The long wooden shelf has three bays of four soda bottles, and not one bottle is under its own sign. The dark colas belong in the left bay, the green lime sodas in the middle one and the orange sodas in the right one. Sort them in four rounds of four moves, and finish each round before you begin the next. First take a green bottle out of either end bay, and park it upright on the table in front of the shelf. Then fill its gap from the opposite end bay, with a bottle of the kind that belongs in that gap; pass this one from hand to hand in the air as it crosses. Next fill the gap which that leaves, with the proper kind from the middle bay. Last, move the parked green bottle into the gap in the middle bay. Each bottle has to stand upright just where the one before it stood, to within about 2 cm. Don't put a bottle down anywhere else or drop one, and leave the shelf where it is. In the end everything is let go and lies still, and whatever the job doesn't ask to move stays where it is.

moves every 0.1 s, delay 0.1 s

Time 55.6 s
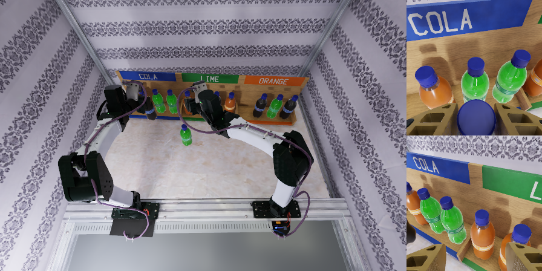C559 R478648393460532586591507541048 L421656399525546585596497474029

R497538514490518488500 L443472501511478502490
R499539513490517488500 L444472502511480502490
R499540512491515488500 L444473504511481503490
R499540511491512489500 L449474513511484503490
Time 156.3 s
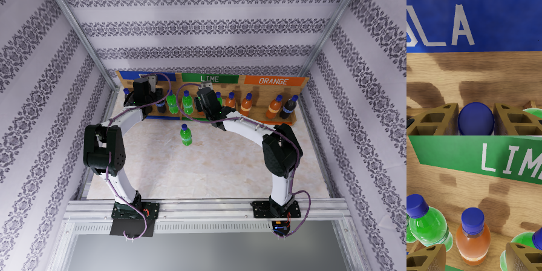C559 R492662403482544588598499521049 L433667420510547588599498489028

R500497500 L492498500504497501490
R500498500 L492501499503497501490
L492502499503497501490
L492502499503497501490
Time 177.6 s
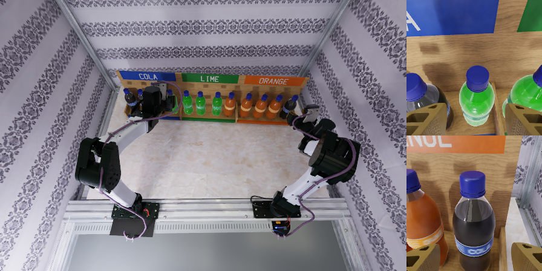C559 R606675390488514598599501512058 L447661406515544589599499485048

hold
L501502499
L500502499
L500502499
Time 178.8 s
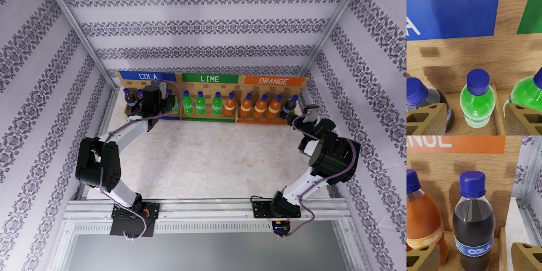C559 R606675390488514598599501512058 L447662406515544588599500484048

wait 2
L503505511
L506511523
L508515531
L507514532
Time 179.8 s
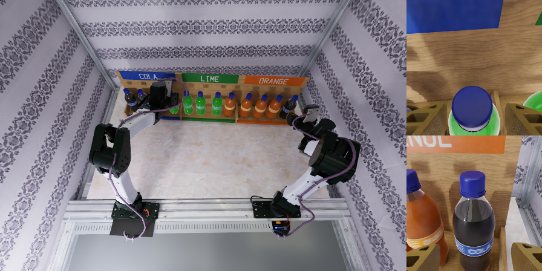C559 R606675390488514598599501512058 L450670416514549586599500484048

L500489507506500498500
L500490507505500498500
L500491506505500498500
L500491506505500498500
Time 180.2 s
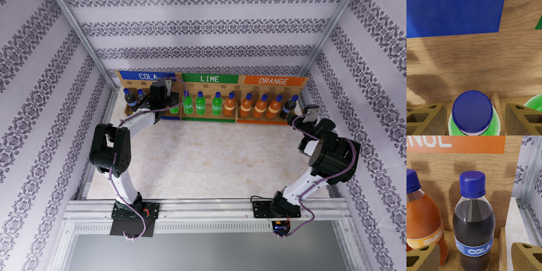C559 R606675390488514598599501512058 L450670416515548587599500483048

L499492505504500499500
L500495503503500499500
L500497502502500500460
L501499501501500500460
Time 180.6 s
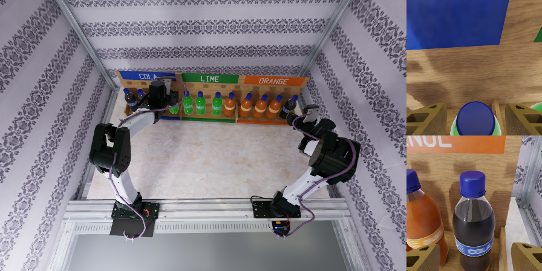C559 R606675390488514598599501512058 L450667418515544588599499484029

L500501500500500500472
L500501500500500500472
L500501500500500500472
hold
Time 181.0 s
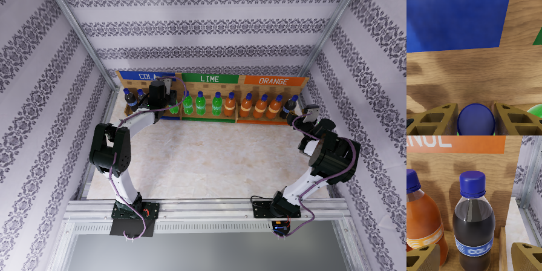C559 R606675390488514598599501512058 L450667418515544589599499484029

L501486504505500499490
L502470508510500497490
L502458503510500497490
L501445498510500498490
L500440485509500498490
L499436472509500498490
L499440458509500498490
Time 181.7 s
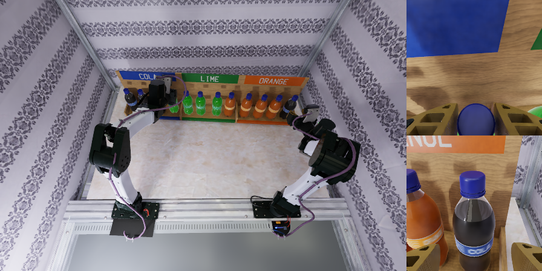C559 R606675390488514598599501512058 L450664417515544589599499484029

L500448449509500497490
L505466446506502498490
L511479447504504499490
L516484449503506499490
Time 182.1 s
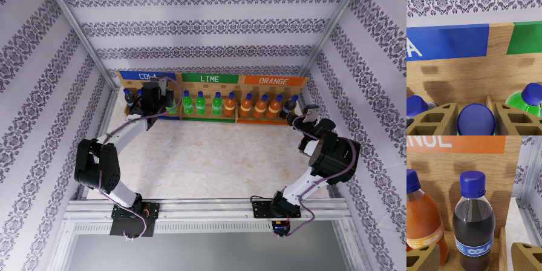C559 R606675390488514598599501512058 L450655403519539590598498480029

L518484450503508499490
L522482452505510498490
L525481453505512498490
L529483454505514498490
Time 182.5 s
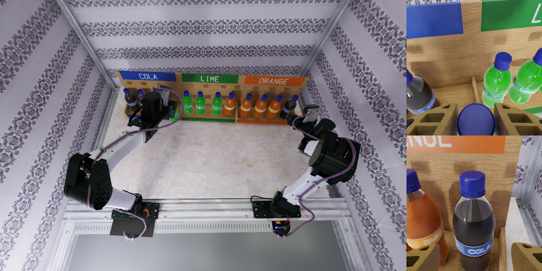C559 R606675390488514598599501512058 L456656390526541588596498473029

L532485456505516499490
L533487456505516499490
L534489456505516499490
L531495459505514498490
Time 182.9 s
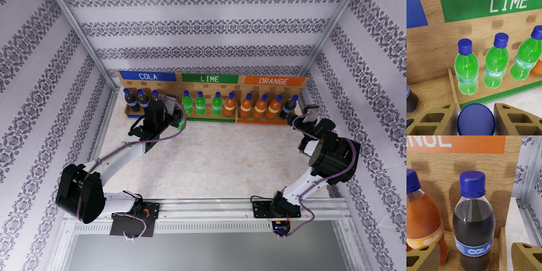C559 R606675390488514598599501512058 L466658379538541583591498459029

L527501463505513498490
L516496475506508498490
L510496485508506497490
L507492493510504495490
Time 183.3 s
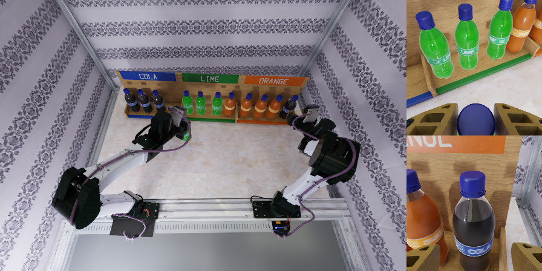C559 R606675390488514598599501512058 L471666370545546577587498450029

L507493495511504495490
L506494494508504496490
L506494495506503497490
L505494495505503498490
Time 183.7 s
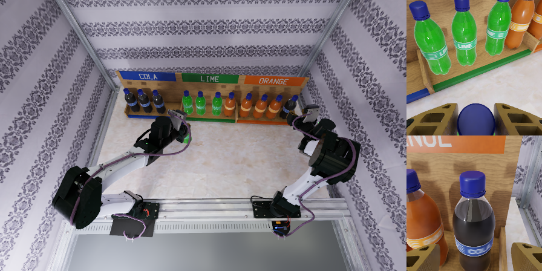C559 R606675390488514598599501512058 L471669369546544577586498449029

L504495495504503499490
L504497494503503499490
L503498494502502499490
L503499493502502500490
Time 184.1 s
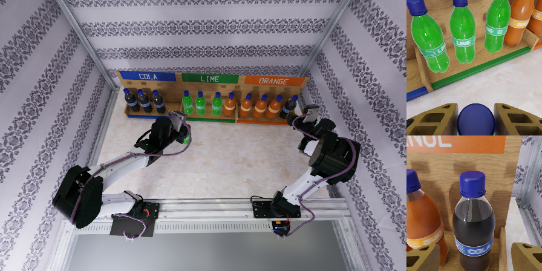C559 R606675390488514598599501512058 L471670369546545576586498449029

L502500493501502500490
L502499493
L502499494
L503498494
L503498494
L503498494
L503498494
L502499494
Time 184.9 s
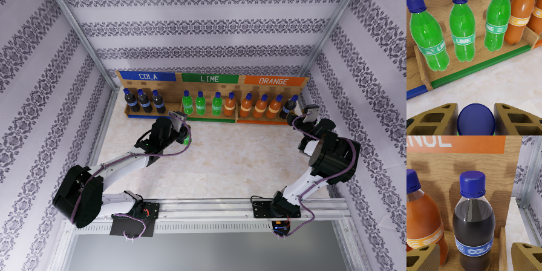C559 R606675390488514598599501512058 L471671369546545576586499448029

L502499494
L501499495
L501499496
L500499497
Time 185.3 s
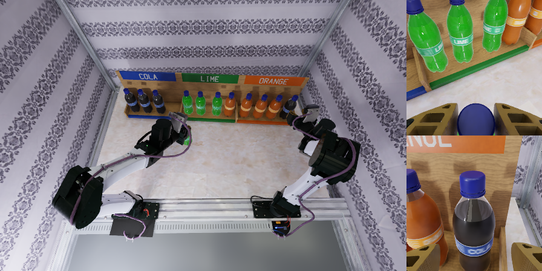C559 R606675390488514598599501512058 L471671368548544576585499447029

L500499498
hold
hold
hold
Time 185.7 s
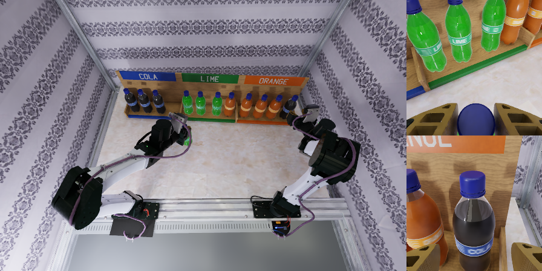C559 R606675390488514598599501512058 L472671367548544576585499447029

R499502513499502500500 L499499500500500500521
R499504526499503500500 L499498500500500500521
R497504536 L499498500500500500518
R499499540 L499502501
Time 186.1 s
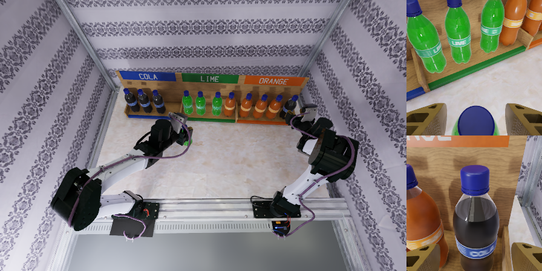C559 R604678396488516598599501512058 L472669367549543576584499446048

R500496531501501500500 L497493498
R498496522500500501500 L495481495
R499498512 L495468493499502501500
R500498508 L496458494500505501500
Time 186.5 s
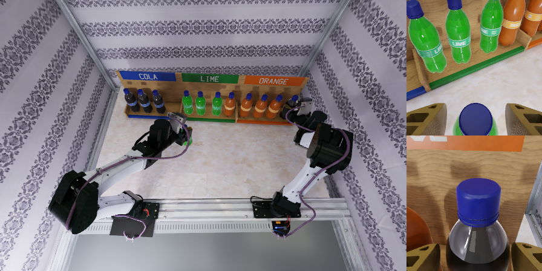C559 R603677402488515598599499513058 L471665366549543576584499446048

R500498506 L500462498499512501528
R500498506 L503472500496519503528
R500498506 L508483506495524505515
R500498506 L516488508495528505500
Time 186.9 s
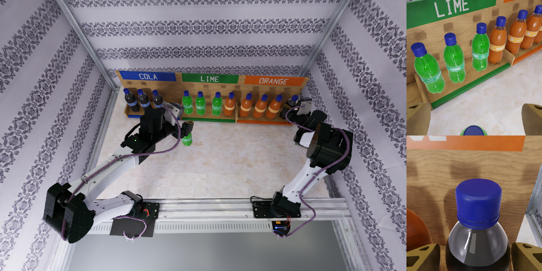C559 R603677403488515598599500513058 L472649367560538570576499435075

R500498505 L523497510494530505500
R500499503 L525502509494531505500
R500500501500500500460 L524503508494531504500
R500500501500500500460 L523503506495531503500
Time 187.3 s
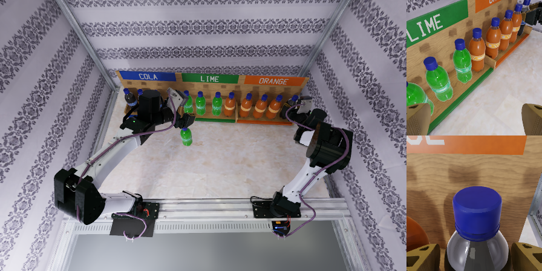C559 R603677404488515598599501512054 L480644372576540551555501417075

R500501500500500500460 L520506504495531502500
R499501500500499500460 L519509502495531502500
R500488502505499498460 L517513499494530502500
R500475504509499496490 L515515497494529502500
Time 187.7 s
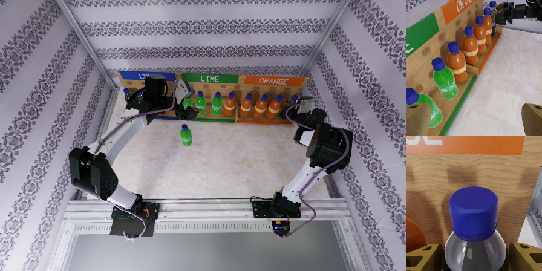C559 R603677404488515598599501512054 L488641377588541524525503403075

R500462500509499496490 L512517495493521502500
R500450496509499495490 L509519495492513502500
R499444484509499495490 L507519494492507502500
R498439472509499495490 L509518497492504502500
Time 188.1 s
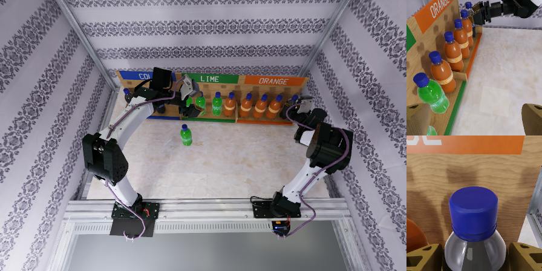C559 R603674403488517598599502512054 L491643377590542514513503401075

R495442461511499494490 L510517499493503501500
R496455453510498494490 L512517499493503501500
R489468452508497495490 L511517500493502501500
R482474455507495495490 L511516502493501501500
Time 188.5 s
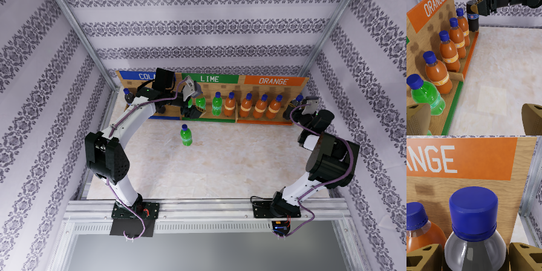C559 R602668390490516598600502510054 L494644376590542511511502401075

R469472463509492495490 L508515503494500501500
R461469471510490494490 L506513504494500501500
R455469481511489494490 L504512505494499501500
R450471488511488494490 L503512505494499501500
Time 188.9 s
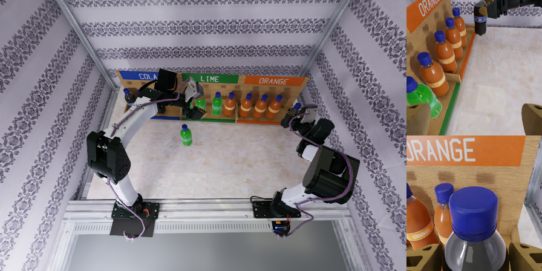C559 R594667383486516598599503514054 L495645375590542510510502401075

R449474491511487494490 L503512505494499501500
R452476492510487495490 L503513505494499501500
R456475492511488495490 L502511504495499501500
R456473493511487495490 L502506502
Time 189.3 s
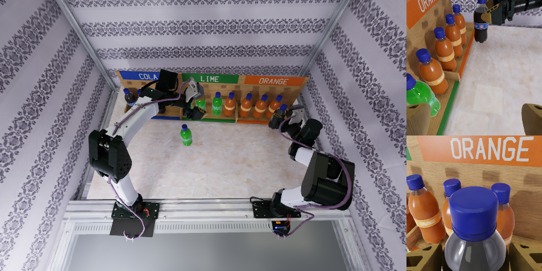C559 R577668383471517594596503529054 L495648376590543509511498401075

R456473492512486496490 L501500501
R455474492512485496490 L500498500
R455474491512484496490
R453475491512483497490
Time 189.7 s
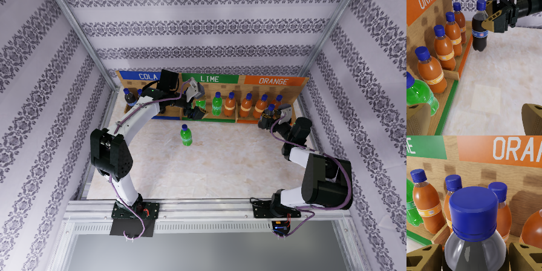C559 R564668383459517590591503541054 L496647377590543509511497401075

R453475491512481497490
R452475491512480497490
R452476493512479498490
R452476495512479498490
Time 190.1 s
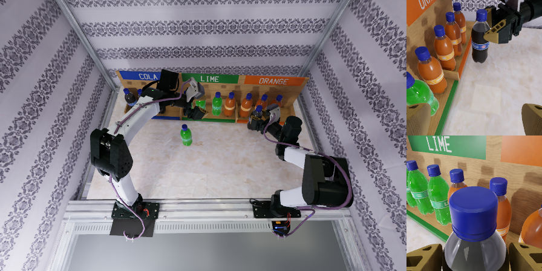C559 R549668381445517581583504556054 L496647377590543509511497401075

R451474497513478498490
R452471496514478499490
R452471496513478499490
R454473494512478500490
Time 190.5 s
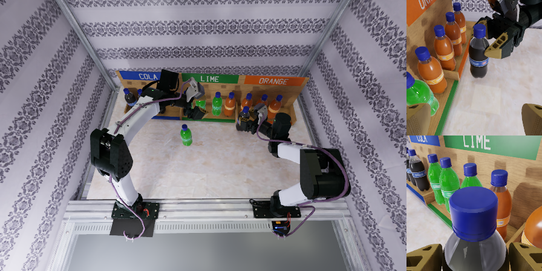C559 R534669381430517570571504570054 L496647377590543509511497401075

R457474494511478500490
R460476493510479500490
R464478493510479500490
R466479492509480500490
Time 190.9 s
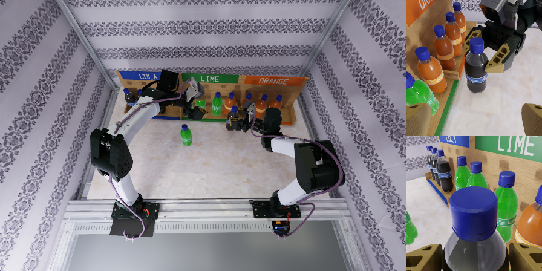C559 R522668380419517556558504582054 L496647377590543509511497401075

R470480492509480501490
R472480491508481501490
R475479491508481501490
R477479491508482501490
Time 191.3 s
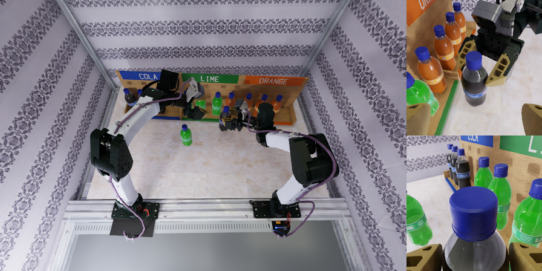C559 R514668380412518544546506589054 L496647377590543509511497401075

R484479491509486502490
R486481491508487502490
R487482491508487502490
R487481493508488502490
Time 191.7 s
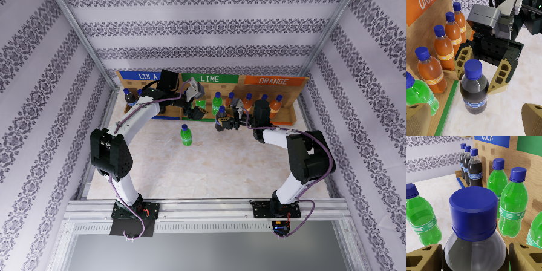C559 R510668380409518536538507592054 L496647377590543509511497401075

R488480493508489502490
R488480492508489502490
R489481493508490502490
R489481493508491502490
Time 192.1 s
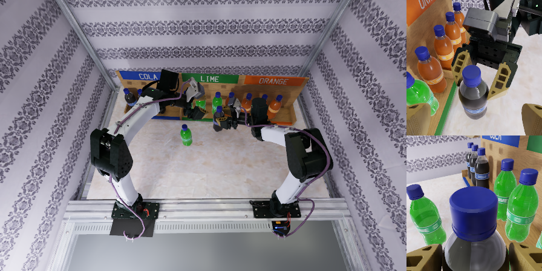C559 R507667380407518532533507594054 L496647376590543509511497401075

R489481493507492502490
R491481493507492503490
R494481494508493503490
R496481495508494503490
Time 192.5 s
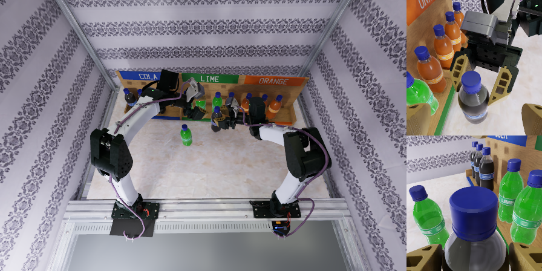C559 R505668379406519529531508595054 L496647376590543509511497401075

R497480495508494503490
R497480495509494503490
R497480495509494503490
R497481495508495503490
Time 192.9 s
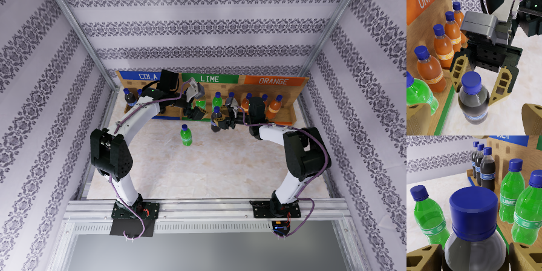C559 R505667379406518528529507595054 L496648376590543509511497401075

R498484497507496502490
R499486498506498502490
R500487499506499502490
R500490500504500501490
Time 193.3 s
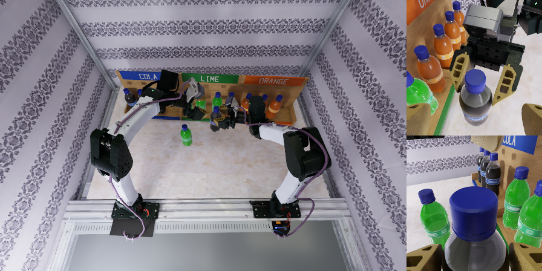C559 R504665378404516525526504597054 L496648376590543509511497401075

R501492500
R501494500
R501495500
R501496500
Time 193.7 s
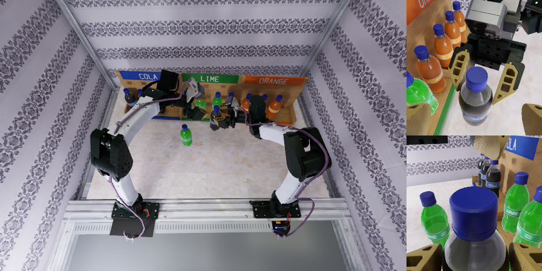C559 R504663378404515525525502597054 L496648376590543509511497401075

hold
hold
R501502501
R501502501
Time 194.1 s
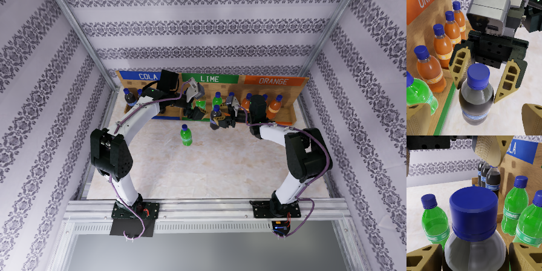C559 R504662378404514525525501597054 L496648376590544509511497401075

R501502501
R500502501
R500502501
R501502501
R501502501
R500502501
R500502500 L513503503501499500500
R500502501 L527506505501498500500
R500502501 L536510506
R501502501 L541511509
R500502501 L531506509502498498473
L522498510504499497473
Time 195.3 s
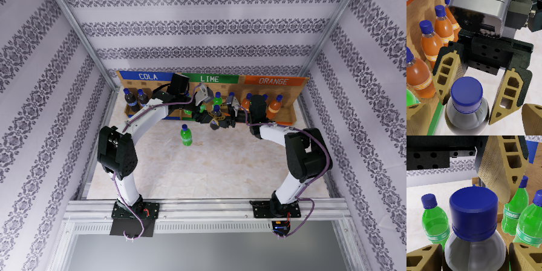C559 R504662378404515525525502597054 L506655374588547506510493401064

L513490510505499497485
L510487508505500496500
L510487507504500496500
L510486507504500496500
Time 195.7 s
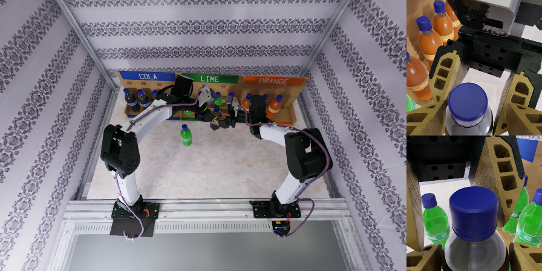C559 R504663378404515525526502597054 L507656375588547507511494401050

L509486507504500496500
L509486507504500497500
L508488506504500497500
L505490504504499498500
L502495503502499498460
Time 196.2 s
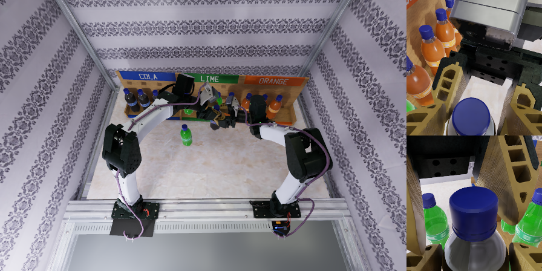C559 R504663378404515526526502596054 L509653377589544507510496401050

L500498502501499499460
L499500501500500500471
L499500499500500500475
L499500499500500500475
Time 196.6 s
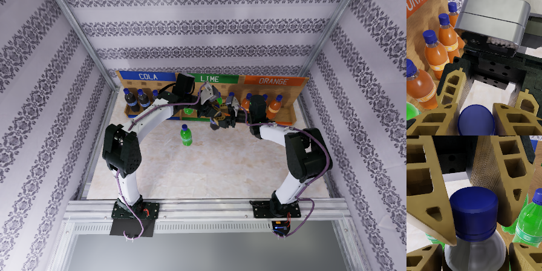C559 R504663378404515525526502597054 L509652377590544509511498401026

L499500499500500500475
R500503500499500500490 L500496500501500499490
R501507500498501499490 L501492500502501498490
R501512499496501499527 L502486500504501497490
R501516499494501498527 L503480500506502495490
R503517499493501498523 L503480500506502495490
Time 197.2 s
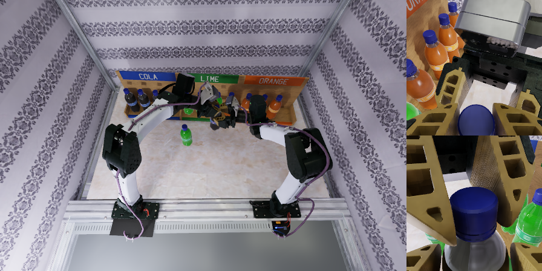C559 R504662378404514525526501597080 L509652377590544509511497401026

R505518498492501498500 L503479500506502495490
R517516495492501498500 L492480505506501495490
R528515491492501498500 L482481511506500495490
R536513488492502498500 L471480516506493495490
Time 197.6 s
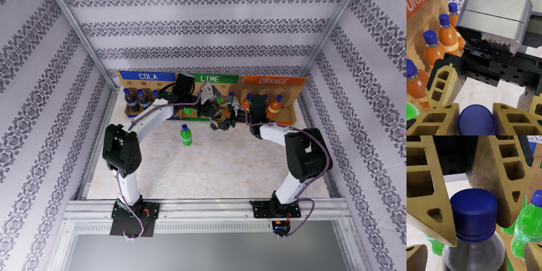C559 R506662379405514527527500596080 L509652378590543509511497401026

R539513483491502497500 L461480522506486495490
R532516482488508496500 L455479522506480496490
R525520484485514496500 L455470521508476496490
R522522489483520495468 L455460520511475494490
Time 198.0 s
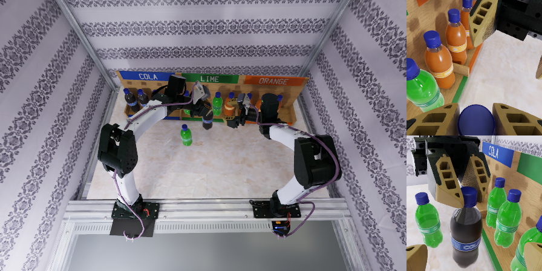C559 R516657377407514535535497594080 L497658384586547522528493404026

R523523498482525494468 L455457521513473494490
R523523505482529494483 L452460520513472494490
R522526508481530494500 L450465521512471495490
R520529510480531494500 L449467519512471496490
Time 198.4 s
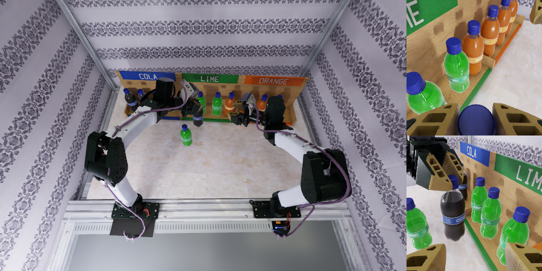C559 R521653379418517555556498583049 L484656388577546544552495415026

R518530511480531494500 L448467518512470496490
R518530513480532494500 L447466516513470496490
R519527515482533494500 L446465516513470496490
R519522517484533494500 L445464517513469496490
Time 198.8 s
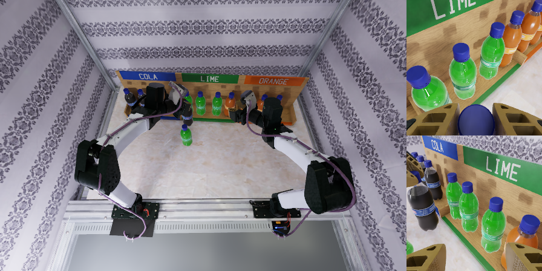C559 R523654383436526572575502566049 L471658391562547563573496432026

R519517518486533494500 L444464519513469496490
R520517519487534494500 L447465525513469496490
R520521519487534493500 L450465530514469497490
R519529519486533493500 L460465539514469497490
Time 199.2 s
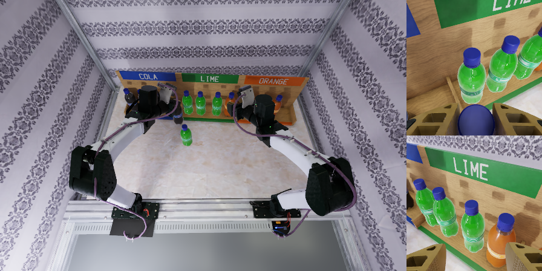C559 R524649389458529586590502543049 L458658396542547578588497454026

R519537519484533492500 L468467546513469497490
R518542517485525493500 L478469553512474497490
R517541514487517494500 L486466556513479498490
R515539511489511495500 L492468550514486498490
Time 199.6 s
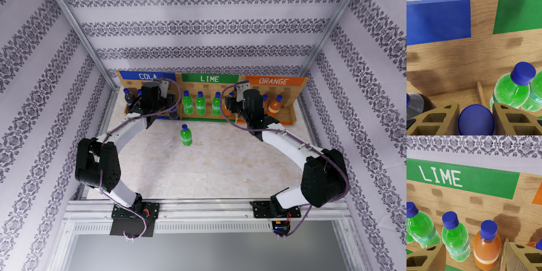C559 R526651395479535591598502522049 L451660408522548585597498476026

R511536510490507495500 L495474544514491498490
R508533509491505496500 L496485531513494498490
R508532508491505496500 L496491522513495498490
R509531506491504496500 L495486516513496498490
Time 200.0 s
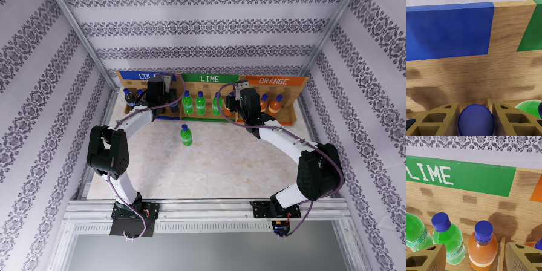C559 R526653398481537591598501520049 L452665417518547586598498480026

R509530505492504496500 L494485511511496499490
R510530503492504496500 L493488507509496500490
R510530503492504496500 L493492505506496500490
R510529503492504497500 L493495504505496501490
